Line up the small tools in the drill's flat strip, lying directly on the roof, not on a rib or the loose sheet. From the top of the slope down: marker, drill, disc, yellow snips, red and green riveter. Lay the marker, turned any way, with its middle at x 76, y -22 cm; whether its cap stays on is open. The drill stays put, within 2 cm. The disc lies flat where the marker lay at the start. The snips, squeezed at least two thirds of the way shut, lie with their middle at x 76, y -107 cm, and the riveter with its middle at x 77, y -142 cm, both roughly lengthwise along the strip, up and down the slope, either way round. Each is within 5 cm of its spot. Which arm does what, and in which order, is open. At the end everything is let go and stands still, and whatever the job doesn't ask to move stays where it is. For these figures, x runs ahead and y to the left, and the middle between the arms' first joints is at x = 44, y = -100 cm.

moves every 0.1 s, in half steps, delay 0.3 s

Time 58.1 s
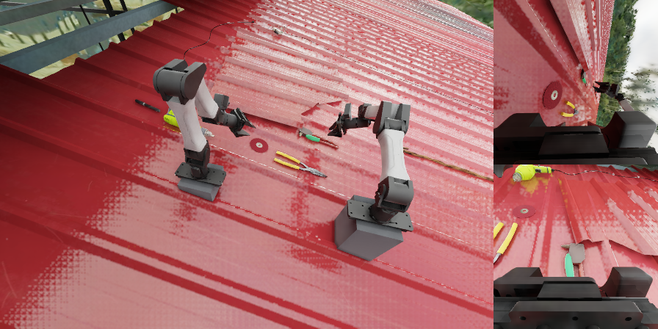C549 R623686472421546541540488591046 L510652434570555546556418514046

R502506500
R501492506
R499490504
R498496500
R496498498
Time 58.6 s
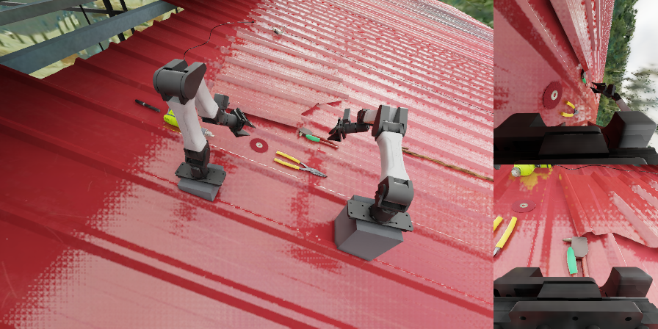C549 R624692471421547540541490591046 L510652434570555546556418514046

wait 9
R492500501
R488500502
R472500511
R463498518502500502500
R442498527
R426498529500500502500
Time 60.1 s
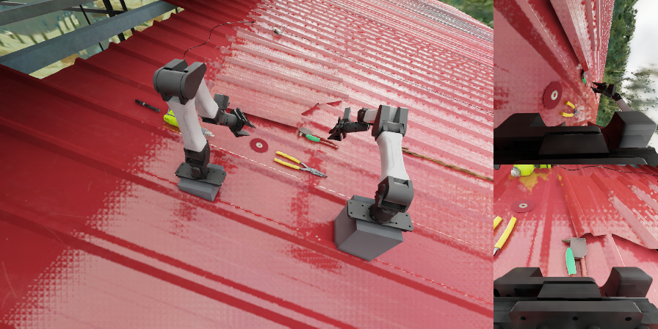C549 R624692472422547541541489591046 L510652434570555546556418514046

R426504525
R433512516494502503500
R455520508492504503500
R469530502490506503500
R483548488486504502500
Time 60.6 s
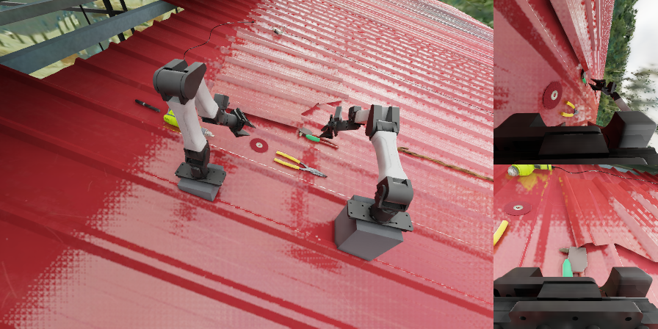C549 R612692477421544541539486591046 L510652434570555546556418514046

R491566477484504502500
R495574475486504500500
R495572475486502500500
R497560479488502500500
R498550484492502501500
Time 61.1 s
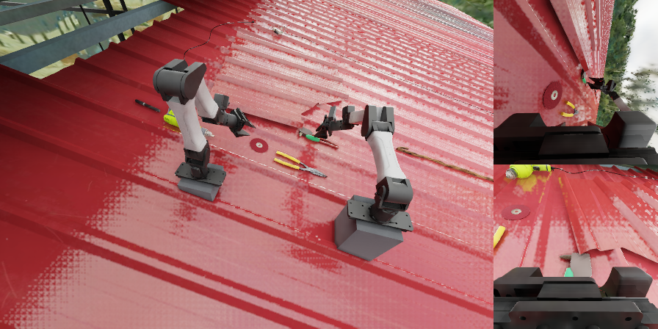C549 R606694478420544540540489591046 L510652434570555546556418514046

R499534492
R499524496
R499524496
R499524494
R499524494
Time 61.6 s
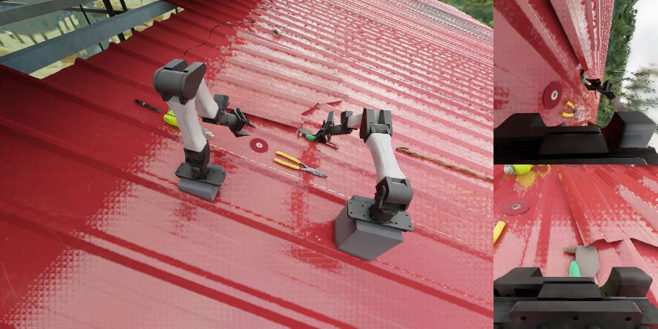C549 R606700475420546539541494591046 L510652434570555546556418514046

R499524492
R499522492
R499516494
R500506498
hold
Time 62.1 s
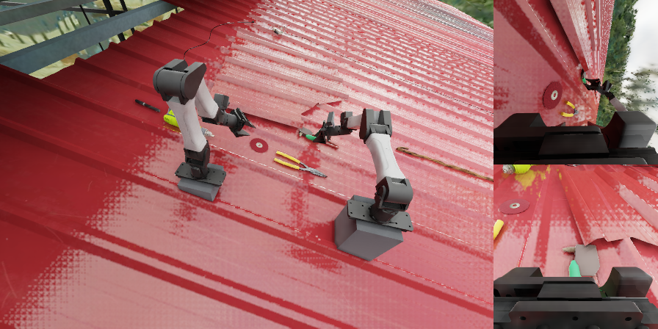C549 R606702475420546539541494591046 L510652434570555546556418514046

hold
R500502500500500498460
R500502500500500498460
R499502496498500500470
R501500496498500500476
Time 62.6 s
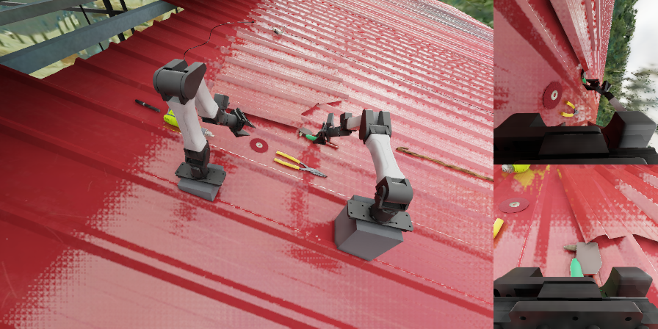C549 R606703475420546539541494591039 L510652434570555546556418514046

R501500496498500500476
R500500498498500500476
R505502495
R509502493
R520504488
R528504483
R548496474
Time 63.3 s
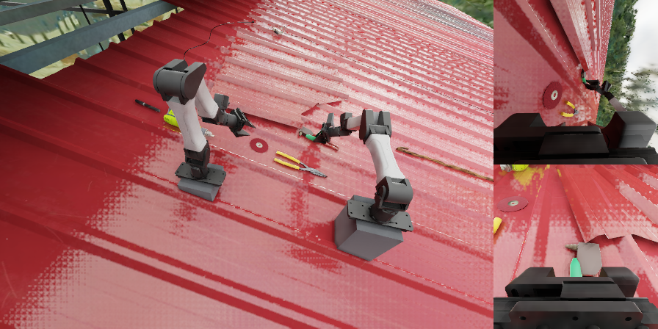C549 R606703475420546539541494591025 L510652434570555546556418514046

R565490466
R578470457
R586448457
R579424468506504499490
R566400488515500496490
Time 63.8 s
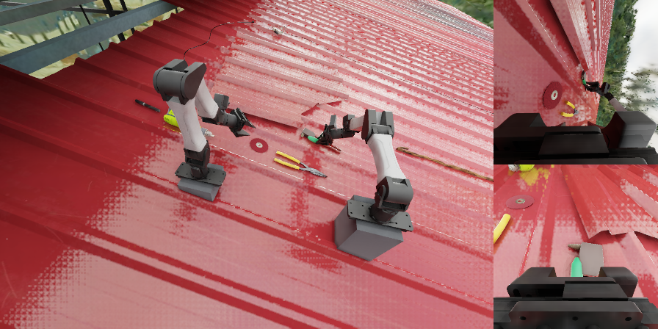C549 R611704470419546537539495592023 L510652434570555546556418514046

R547386514523498497490
R534380531526496499490
R523386543530496502490
R516386552532496502490
R513386556532498502490
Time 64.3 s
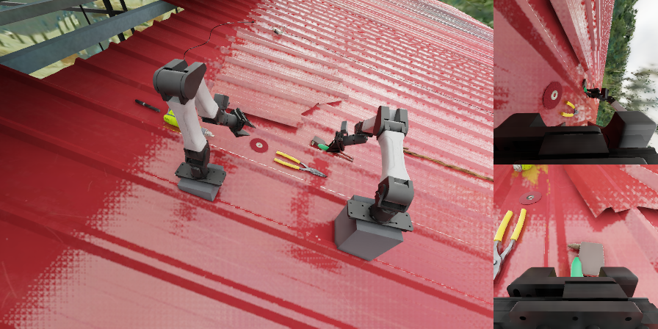C549 R622706455421552533542507590023 L510652434570555546556418514046

R513386558530498504490
R513386558530498504490
R513386560532498504490
R513390560530498504490
R509402554528498504490
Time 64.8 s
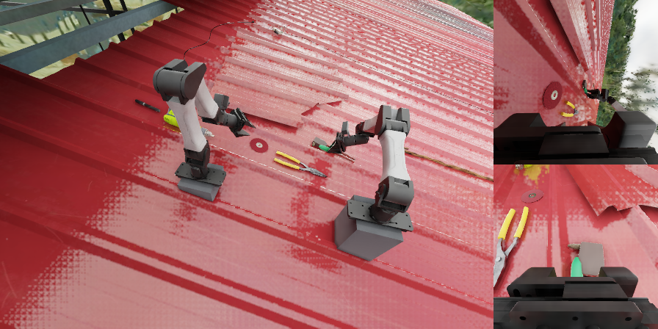C549 R623705453421553532542507591023 L510652434570555546556418514046

R507426541522498503490
R503456527514498502490
R500484514508498501490
R501500504
R502506502
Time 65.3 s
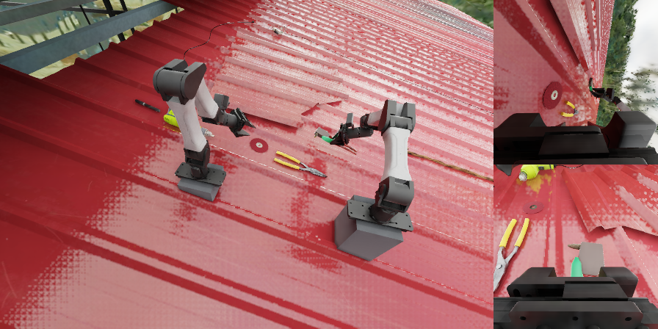C549 R624692461420547538541497591023 L510652434570555546556418514046

R502506502
R502506500
R500508498
R501510496
R501510496
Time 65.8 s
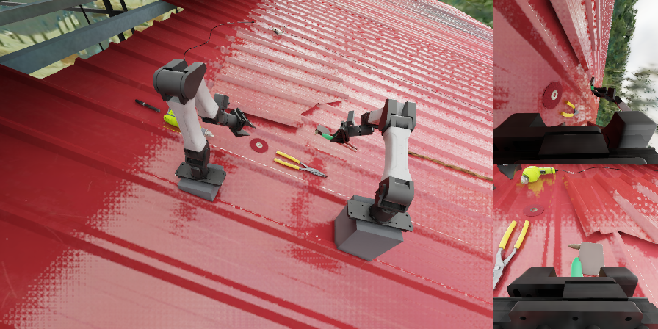C549 R624691462420546538541495591023 L510652434570555546556418514046

R501508496
R501508496
R501508496
R501508496
R501508496
R501508496
R499508496
R503508492496506499490
R505508489494514501490
R512512467485530504490
R519508446475546509490
R530492435468566512490
R543480435466582516490
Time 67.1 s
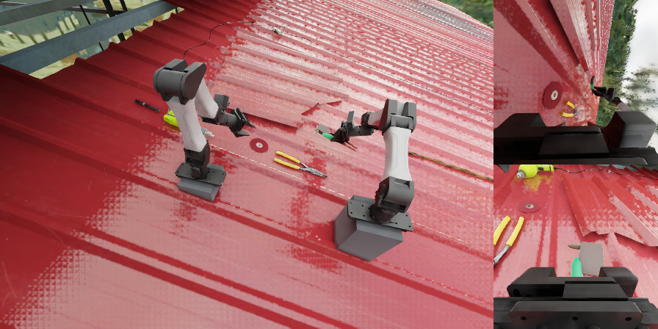C549 R626693463422545543543489589023 L510652434570555546556418514046

R547480429463592520490
R550490426459598523490
R549504419459602523490
R552512420461604521490
R556514422463606518490
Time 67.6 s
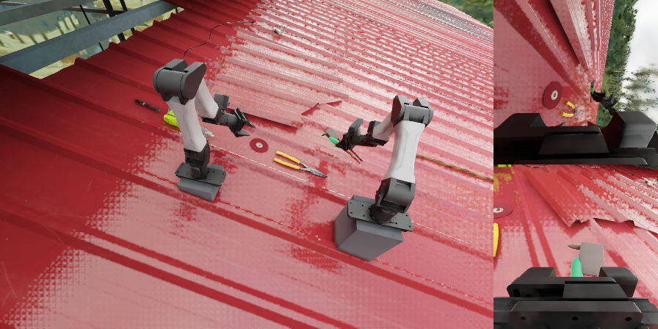C549 R633693453444547568576496565023 L510652434570555546556418514046

R566508426468608514490
R571504430472610511490
R573500431475610507490
R573500431477610505490
R572500426478610501490
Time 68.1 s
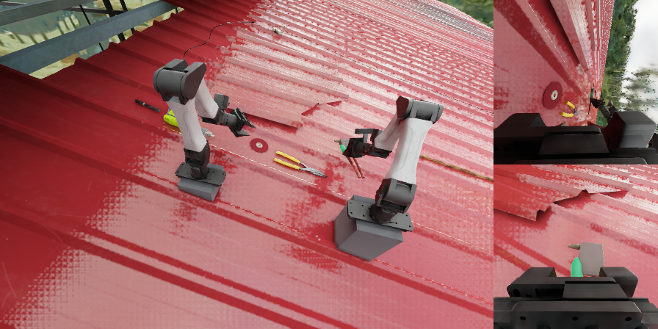C549 R641697438483560578598514511023 L510652434570555546556418514046

R570502424480612501490
R567504418478612499490
R563504415480610497490
R567502416480610495490
R571498420483610492490
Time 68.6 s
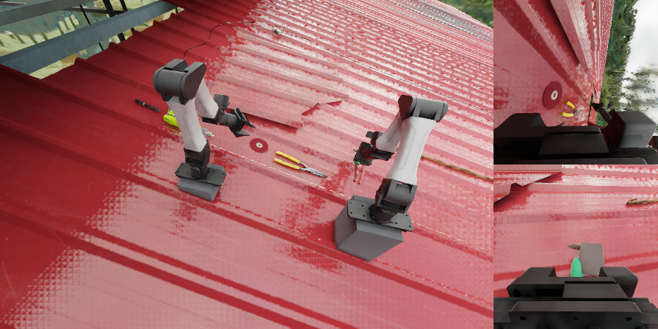C549 R653701424527575560583514445023 L510652434570555546556418514046

R575492433486610486490
R577488449490606481490
R581494452491604479490
R569514450491592479490
R555536445489580478490
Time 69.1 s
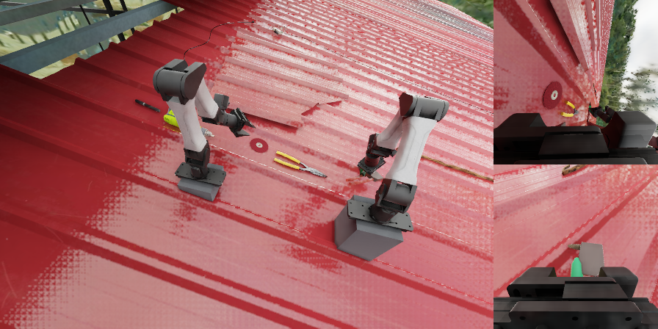C549 R658705408545586522543500410023 L510652434570555546556418514046

R531560444486558482490
R515570443486544484490
R508568453488528484490
R505560460488520482490
R505546464488514482490
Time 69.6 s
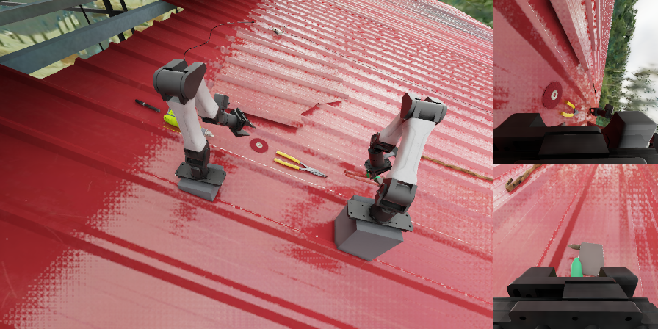C549 R666709405551586495499495400023 L510652434570555546556418514046

R508536471488510482490
R510524471488508482490
R510520471488506482490
R508514469488504482490
R507512465486504482490
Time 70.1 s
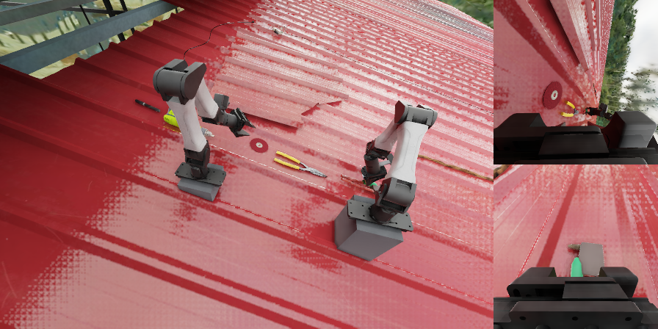C549 R665719403550586490490494401023 L510652434570555546556418514046

R507510463486504484490
R505510462484504484490
R505510462486504484490
R507510463486506484490
R507508463486504486490
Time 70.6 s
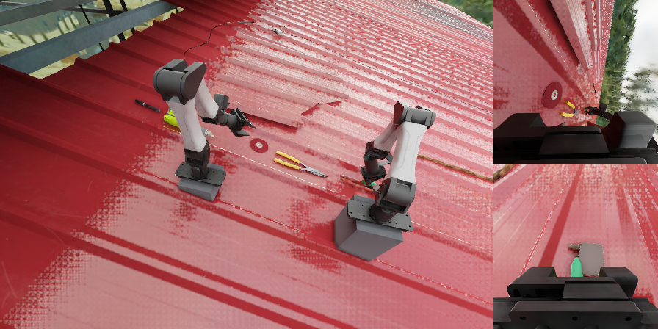C549 R666720404551586491489496401023 L510652434570555546556418514046

R508504469487504488490
R507498475491502491490
R504498482493502493490
R500500484494500497490
R498500488
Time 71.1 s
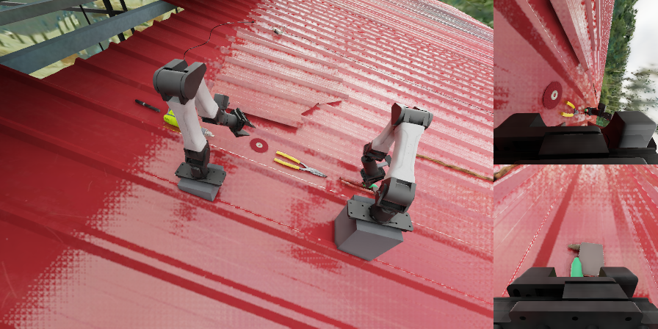C549 R666721401555582487487492401023 L510652434570555546556418514046

R495502489
R497500496
hold
hold
hold
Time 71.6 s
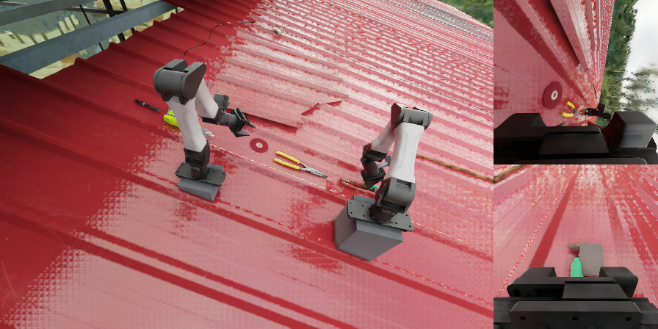C549 R666721399557581484487490401023 L510652434570555546556418514046

R500500502500500500516
R500500502500500500516
R500500502502500500515
R497502506
R495502505
R495502505
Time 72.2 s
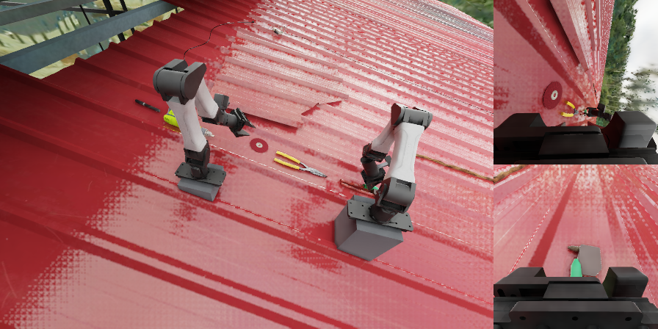C549 R667721399558580483486489402038 L510652434570555546556418514046

R495502505
R497498510
R499494510
R504482513504500501500
R510472517506500499500
R510450517506500499500
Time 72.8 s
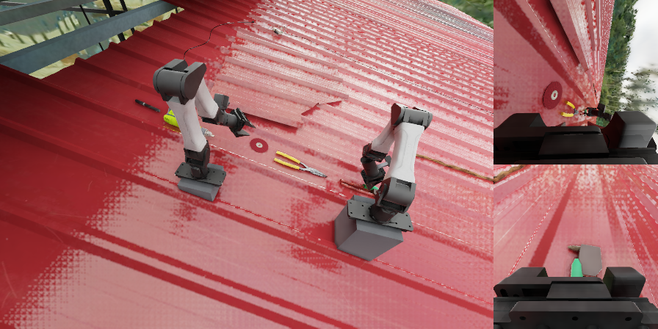C549 R667721399557581484487490401038 L510652434570555546556418514046

R510430517508500497500
R506408513508500497500
R499398506506500499500
R494400499
R492408499
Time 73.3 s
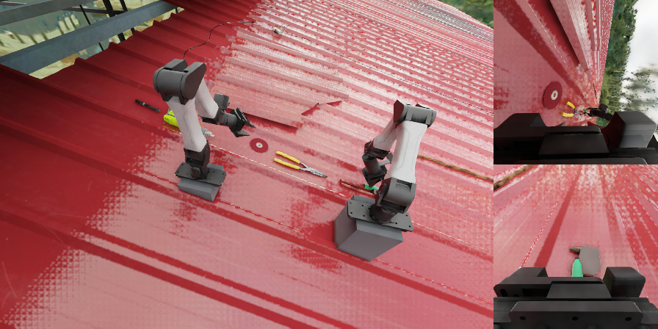C549 R667715400557581486487491401038 L510652434570555546556418514046

R492430499
R492450499
R494472501
R494484499
R496488501
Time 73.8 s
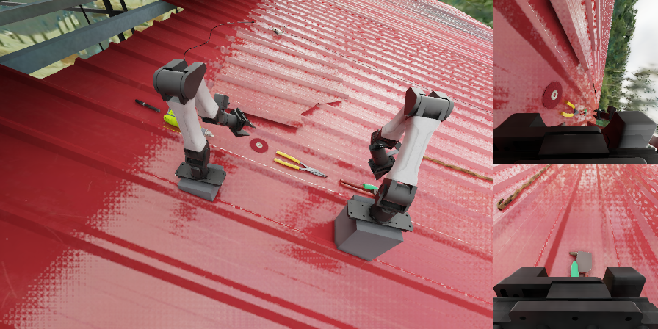C549 R666698399558581487487492401038 L510652434570555546556418514046

R498488502
R498488504
R498488504
R499488506
R499492504
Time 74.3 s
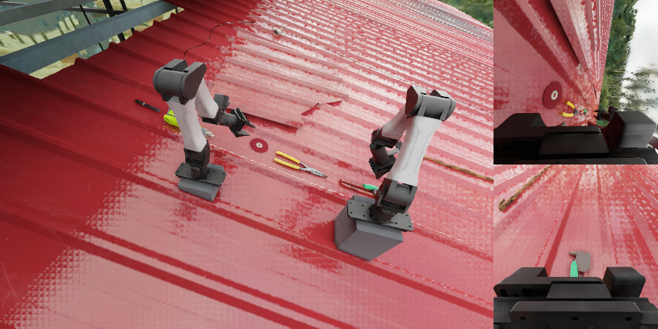C549 R665697398558581486488492401038 L510652434570555546556418514046

hold
hold
hold
hold
hold
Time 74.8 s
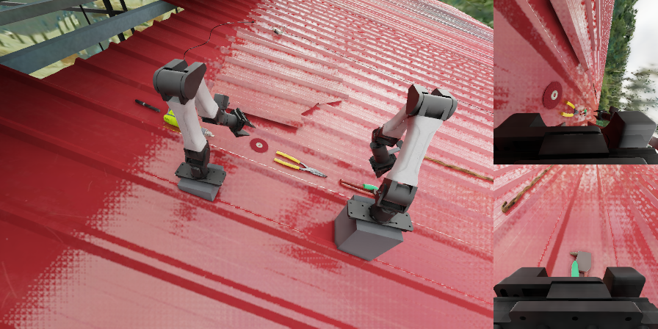C549 R665695399558581487487494401038 L510652434570555546556418514046

hold
hold
hold
hold
hold
